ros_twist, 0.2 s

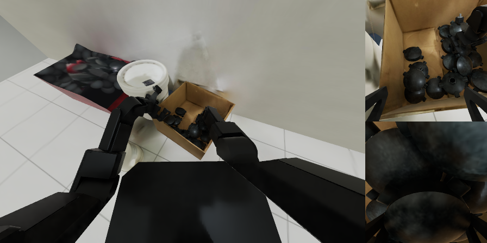R 583 -125 74, -6 9 -99, -41 -91 -6, 90. L 564 136 320, 50 -50 -70, -71 -70 0, 99. Base. Camera 220 25 755, 51 1 -86, -1 -100 -1

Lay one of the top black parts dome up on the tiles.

right_twist: {linear: {x: 0.008, y: -0.007, z: 0.000}, angular: {x: 0.00, y: 0.00, z: 0.00}}
right_gripper: {position: 0.048}
left_twist: {linear: {x: 0.000, y: 0.000, z: 0.000}, angular: {x: 0.00, y: 0.00, z: 0.00}}
left_gripper: {position: 0.099}
cmd_vel: {linear: {x: 0.000, y: 0.000}, angular: {z: 0.00}}
